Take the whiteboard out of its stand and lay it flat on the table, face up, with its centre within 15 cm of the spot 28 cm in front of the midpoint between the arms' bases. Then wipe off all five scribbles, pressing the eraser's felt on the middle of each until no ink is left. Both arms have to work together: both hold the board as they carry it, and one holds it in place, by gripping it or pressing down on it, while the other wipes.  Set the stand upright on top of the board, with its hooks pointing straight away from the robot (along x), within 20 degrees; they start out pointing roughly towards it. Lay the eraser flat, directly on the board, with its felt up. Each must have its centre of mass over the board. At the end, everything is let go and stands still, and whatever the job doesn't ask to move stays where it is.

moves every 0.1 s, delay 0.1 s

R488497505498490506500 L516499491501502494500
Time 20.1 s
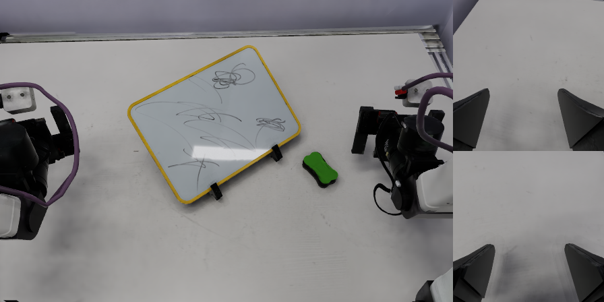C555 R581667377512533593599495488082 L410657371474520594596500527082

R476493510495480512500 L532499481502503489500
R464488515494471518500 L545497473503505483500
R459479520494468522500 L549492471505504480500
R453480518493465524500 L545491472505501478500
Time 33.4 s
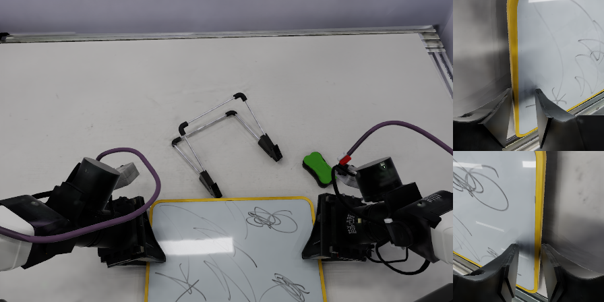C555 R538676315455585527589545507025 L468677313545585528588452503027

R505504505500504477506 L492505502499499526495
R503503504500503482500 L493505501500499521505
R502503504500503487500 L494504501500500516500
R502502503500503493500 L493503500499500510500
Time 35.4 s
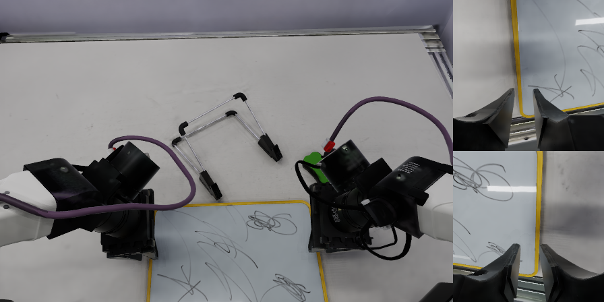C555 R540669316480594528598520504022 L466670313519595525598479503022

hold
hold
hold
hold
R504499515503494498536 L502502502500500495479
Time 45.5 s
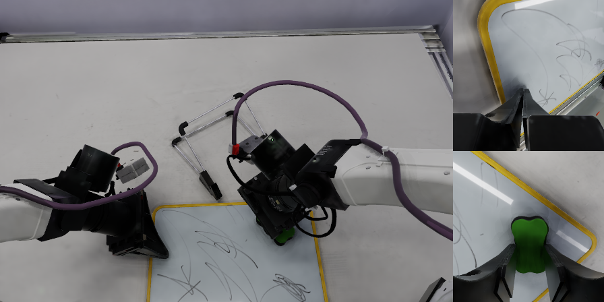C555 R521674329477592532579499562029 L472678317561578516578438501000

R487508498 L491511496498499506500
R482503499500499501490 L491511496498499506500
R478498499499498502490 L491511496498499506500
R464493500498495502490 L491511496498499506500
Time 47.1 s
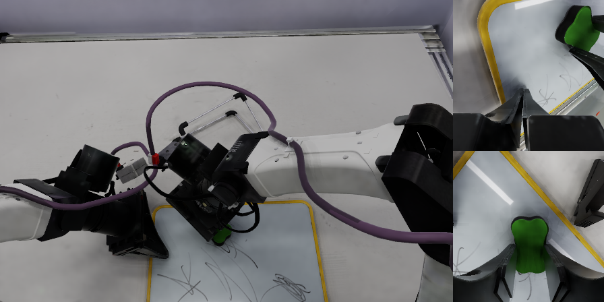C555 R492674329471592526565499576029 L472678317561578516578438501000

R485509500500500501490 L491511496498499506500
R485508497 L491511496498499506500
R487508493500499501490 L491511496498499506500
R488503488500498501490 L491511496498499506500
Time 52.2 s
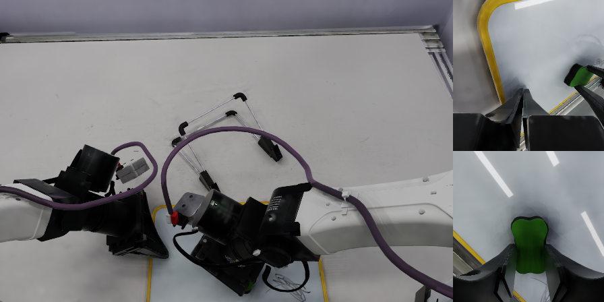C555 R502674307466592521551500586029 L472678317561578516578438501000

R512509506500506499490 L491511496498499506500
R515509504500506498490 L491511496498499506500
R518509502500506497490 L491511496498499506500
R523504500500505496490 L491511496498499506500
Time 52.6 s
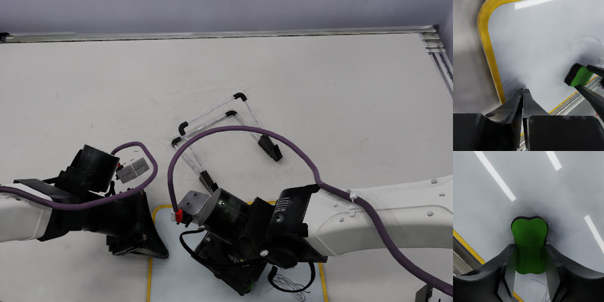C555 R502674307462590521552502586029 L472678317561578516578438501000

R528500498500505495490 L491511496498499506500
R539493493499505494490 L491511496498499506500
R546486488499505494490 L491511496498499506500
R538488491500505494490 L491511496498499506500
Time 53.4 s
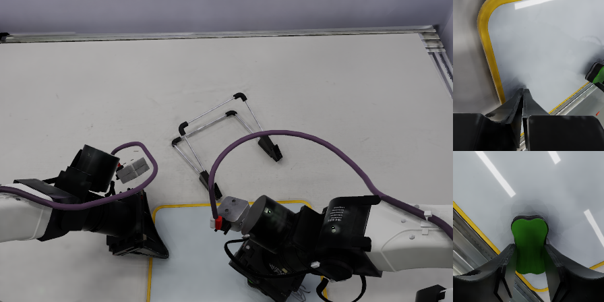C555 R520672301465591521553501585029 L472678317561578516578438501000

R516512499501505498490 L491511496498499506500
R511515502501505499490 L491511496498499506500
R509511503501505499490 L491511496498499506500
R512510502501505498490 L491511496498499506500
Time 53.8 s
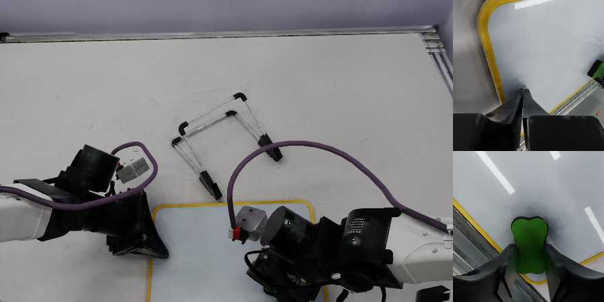C555 R523674300464591521554501584029 L472678317561578516578438501000

R515509501501506498490 L491511496498499506500
R518508501501506497490 L491511496498499506500
R524504499500507496490 L491511496498499506500
R529500498499507494490 L491511496498499506500
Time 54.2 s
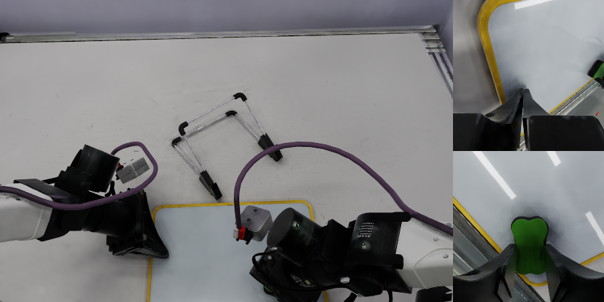C555 R523674300461589523554502584029 L472678317561578516578438501000

R537493496499508493490 L491504496498499506500
R540487494499508493490 L491497496498499506500
R539472495499507494490 L491482496498499506500
R538461498499506494490 L491466497498499506500
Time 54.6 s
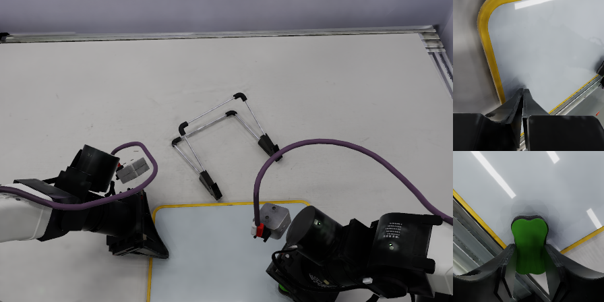C555 R531670299463589524558502582029 L471678316560579515580440502000

R529467500499505494490 L494467499499499504500
R518477500499503495490 L500471504
R512493497498500495490 L501483502
R509498497498500495490 L501489501
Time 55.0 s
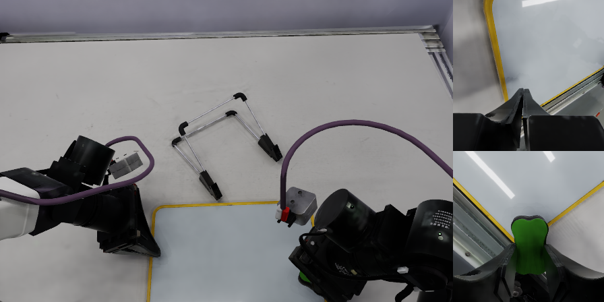C555 R537662299465590526561501579029 L469673315556582514582443504000

R504496500 L503488505
R502495501 L504487507503500498500
R500495502 L505487508504501498500
R499495502 L505489507504501498500
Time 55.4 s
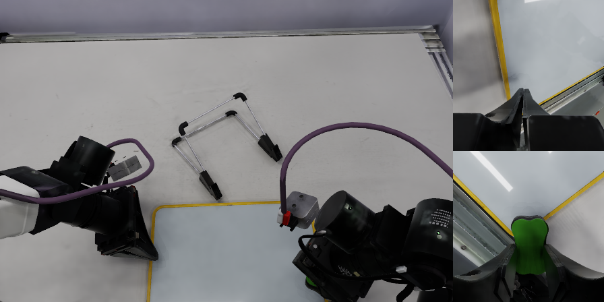C555 R539662298468592524561500579029 L469672314555583513583444505000

R499497502 L503493504503501498500
R500498501 L501498501
R500499501
hold
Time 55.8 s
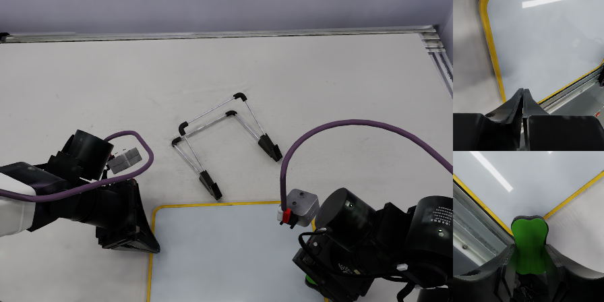C555 R539661299468591525561500579029 L469670316556581516582443503000

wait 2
R490496511495506509490 L504495507499497494540
R481493522490512518490 L508490515498495488540
R471490531485517526490 L512485522498493482540
R462487532484516532490 L515482528498491479534
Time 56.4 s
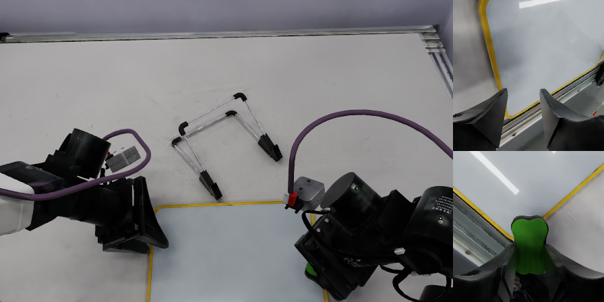C555 R538661305464590524572511568029 L470669318560578517579439506042

R455485530484513535490 L518479530498491477530
R453481530484513538490 L519477530499492476518
R452479531484515539490 L520476531499492475500
R452476532484516539490 L519475532499492475500
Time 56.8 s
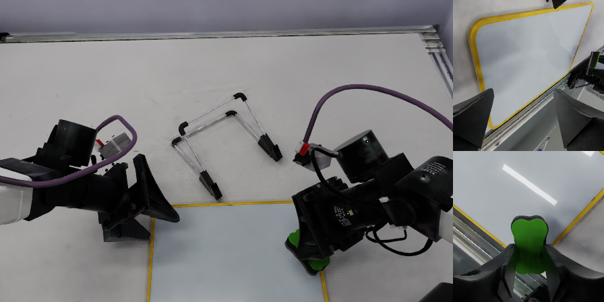C555 R531660313447583518577537552029 L472665325570568521567427513072

R452475533484517539490 L519475532499491475500
R454474533484518540490 L518475531499491475500
R456475533484519539490 L517474530499491475500
R459477531482519539490 L516476528498492475500
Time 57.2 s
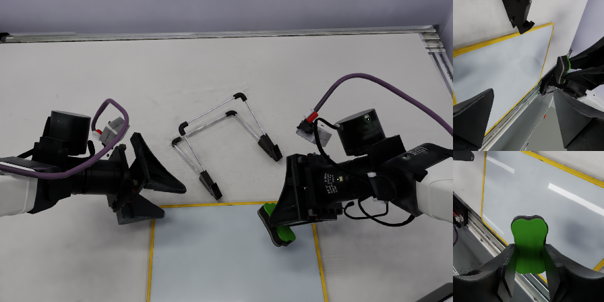C555 R520657324427566518569567528029 L477659334580553528550415519072

R460477531482519539490 L514478527497492475500
R462475533482519539490 L513478526497492475500
R464472535483520539490 L512477526498491475500
R465468535484520539490 L512475526499491476500
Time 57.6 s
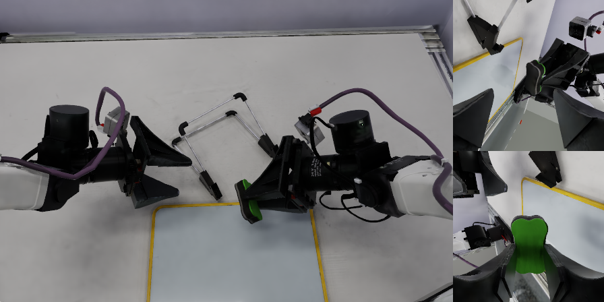C555 R510656334415547525548588500029 L481655343586537535529408524072

R465465534485520539490 L511473526500491476500
R466464534485521539490 L511472526500492475500
R476467523491516530490 L507477518501494481500
R487469514496511522490 L504482510502496487500
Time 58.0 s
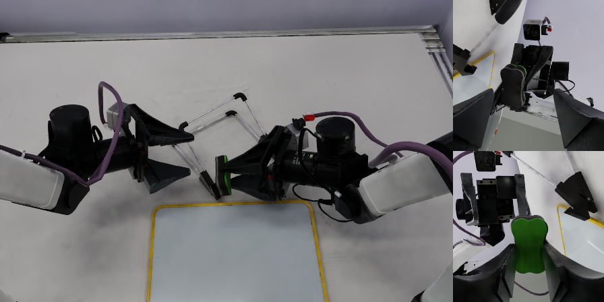C555 R500655344411528535519595474029 L484651352588520542508405529072

R496470507502506515490 L503483504503498492500
R499477502503503510490 L502488502503498495500
R499486498502501506490 L502493500502499497500
R499492497501501504490 L502496500
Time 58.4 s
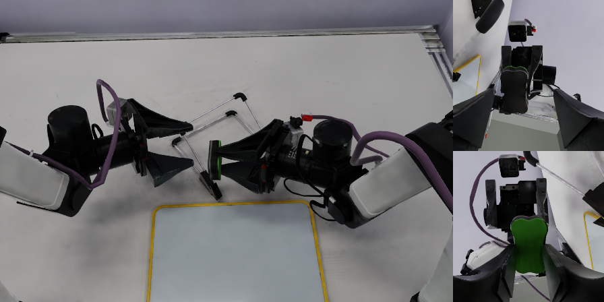C555 R498649347410517541505596472029 L484647353589513544500404528072

R500495496 L501498500
R500498495
R500500496 L499503500
L499504499
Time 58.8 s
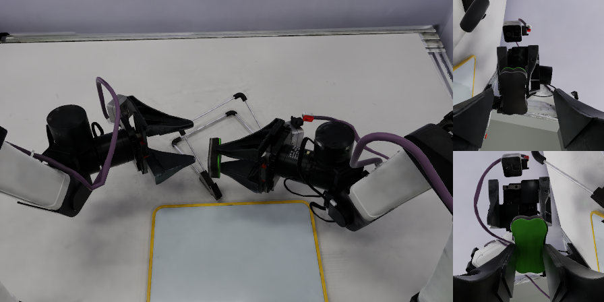C555 R498647347410514542502596472029 L485645354589510544498403525072

L499505499
L500504499
L500503499
L500502500
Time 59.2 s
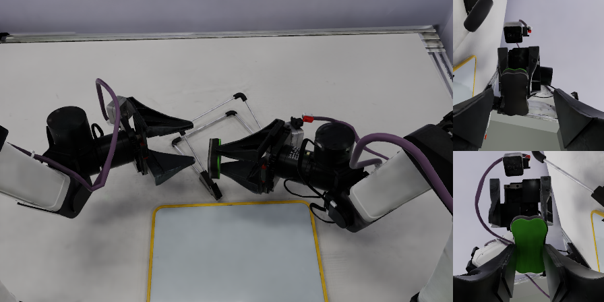C555 R498647346410513542501596472029 L485646353589511545498403526072

hold
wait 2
L509505497
L515508494
L517508494
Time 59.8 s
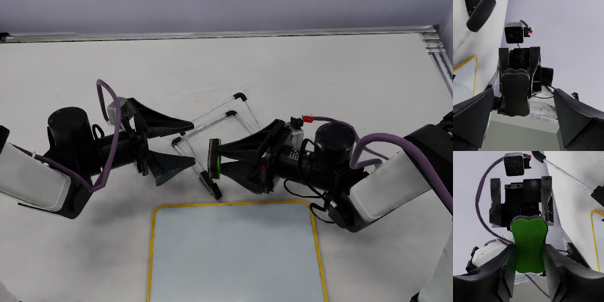C555 R498647346410514542501596472029 L486647353589511544499404527072

L515503497
L512498502502498499500
L511495503502497498500
L509495503502498498500
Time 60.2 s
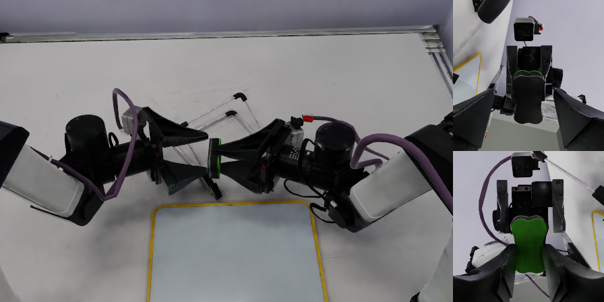C555 R498647346410513542501596473029 L492650350589514543501404529072

L508494504502498498500
L508493505503498498500
L509492506503499498500
L510491506503499498500
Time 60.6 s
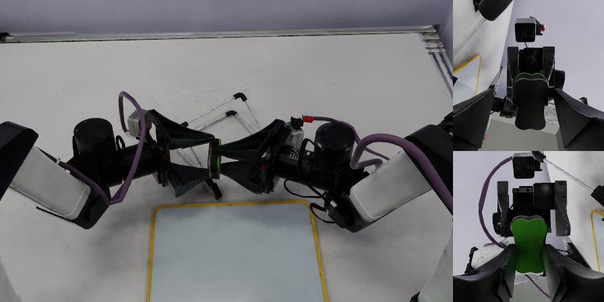C555 R498647346410514542502596472029 L494651350589514544501404529072

L509490507503499498500
L507488508504499498500
L505488508504499498500
L503488508503499498500
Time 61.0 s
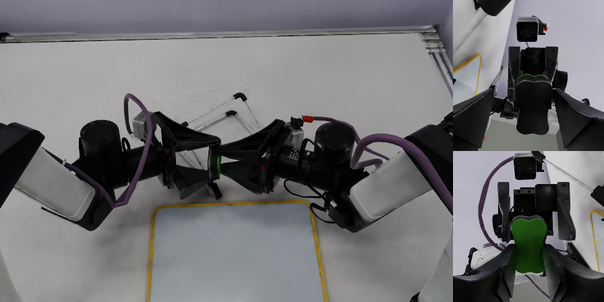C555 R498647346410514542502596472029 L496652350589515544501405530072

L502489508503499498500
L503489508503499498500
L503489507503500498500
L502490506503500498500
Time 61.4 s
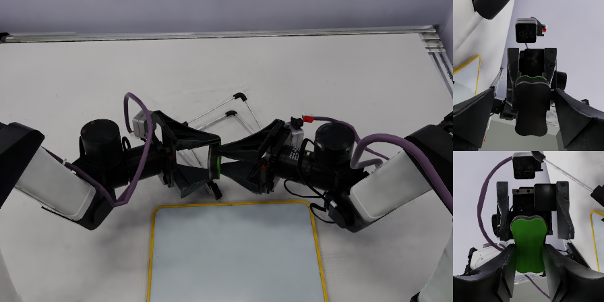C555 R498647346410514542502596472029 L496651351589513544500404529072

L501493503
L500497501
L500498500
L500498500
L500498500
L500498501
hold
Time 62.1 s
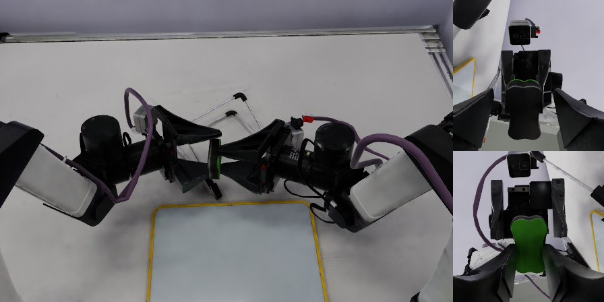C555 R498647346410514542502596472029 L496649352589512545499404527072

hold
hold
hold
L499501500500500500460
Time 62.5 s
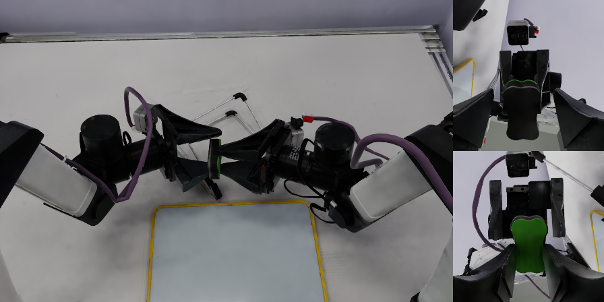C555 R498647346410514542502596472029 L496649352589511545499404527072

L499501500500500500460
L499501500500500500460
L500500500500500500466
L500500499500500500467
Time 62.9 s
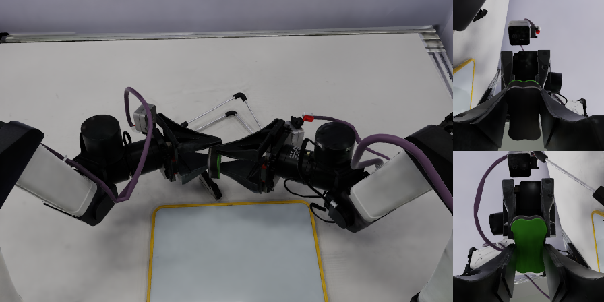C555 R498647346410513542501596473029 L496649352589511545499404527035

L500500499500500500467
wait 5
R500501500499500500526
R500501500499500500526
R500501500499500500525
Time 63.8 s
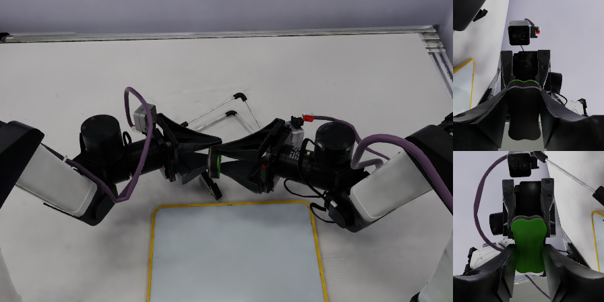C555 R498647346410513542502596473041 L496649352589511545499404527035

hold
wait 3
R513497502
R526495504
R532493507498501497500 L498506492505505509490
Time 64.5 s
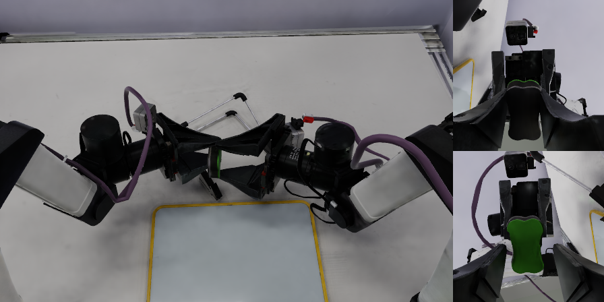C555 R499648346410515542502596471055 L496649352589511545499404526035

R533489511498502493500 L496510483512511517490
R519489514494502485500 L494513476517517524490
R508492518489503478500 L493513470521521528490
R500497526484506472500 L492517470521523530490
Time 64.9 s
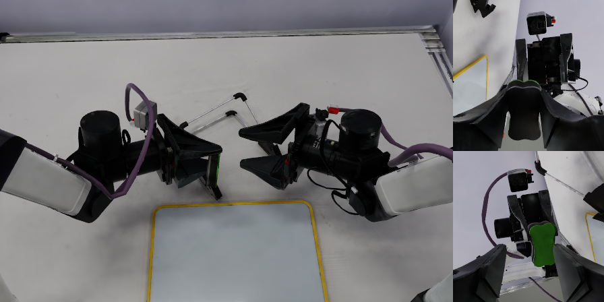C555 R507643350414521546506595469055 L496650348590519540513402516035

R500506528480509468500 L491521469520524532490
R500519527477512464500 L490524467519524532490
R499526523475512462500 L489524464519525533490
R497531523475513461500 L489524461519525533490
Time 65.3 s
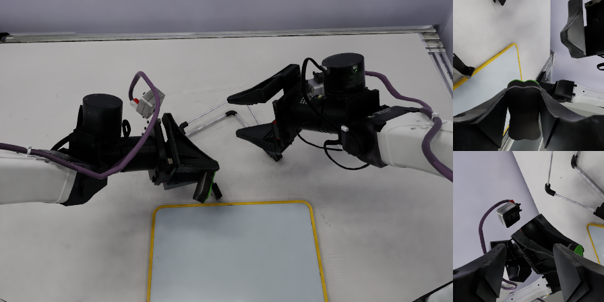C555 R503636362427548548528586457055 L493653341588539528543411488035

R496534522475514461500 L488522463520524534490
R496534521476514461500 L486520466521523534490
R496532520477514461500 L484519468521522534490
R497528520477515461500 L483517470521522534490
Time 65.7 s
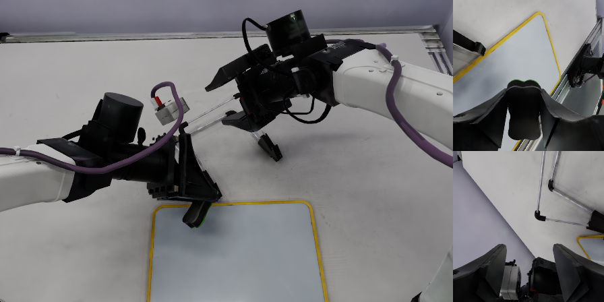C555 R497640371448574544546567441055 L492658332580557520560429463035

R499526519477516461500 L482516472521521533490
R508523507482513470500 L481514474522521533490
R519521493486510478500 L480513476522521533490
R529518482489507484500 L479511478522520533490
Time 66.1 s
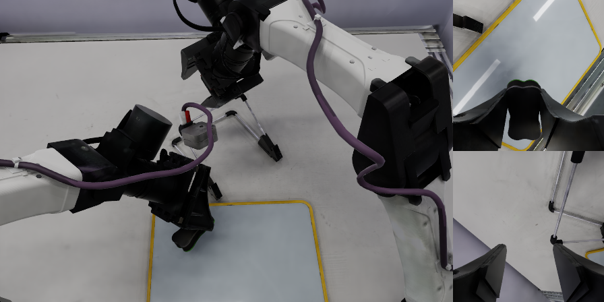C555 R489645379477591535556541428055 L490663322562576518566461435035

R522506488493506490500 L480510480522519532490
R515501495497504494500 L481512486519515527490
R511499498498504496500 L482514491515511522490
R507498501500503497500 L485517498510506515490
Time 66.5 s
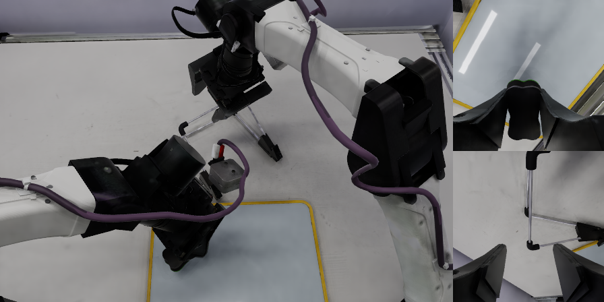C555 R493647376485594530557533425055 L488666316548585521559487420035

R504497502 L486523501506503510490
R501497502 L487526499502502508490
R500500501 L490526498501501506490
L495517499501501504490
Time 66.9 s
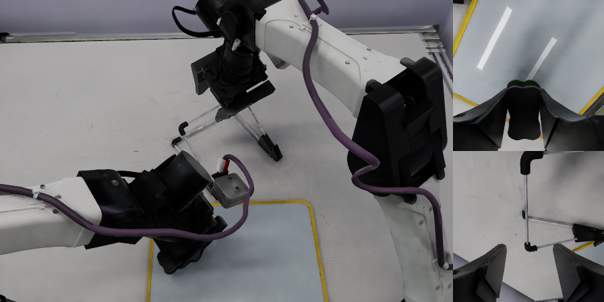C555 R494647376488595530556532423055 L485670316541587525557497418035

L497510500501501503490
L497507499501502503490
L496507498500502503490
L496507497500502503490
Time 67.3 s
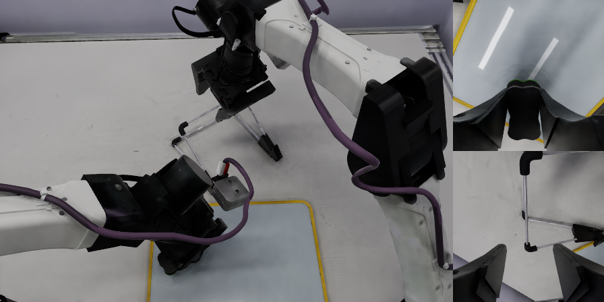C555 R494647376488595530556532423055 L486672317541587527557498418035

L495507497499502504490
L495507497499501504490
L496505497499501503490
L497502498
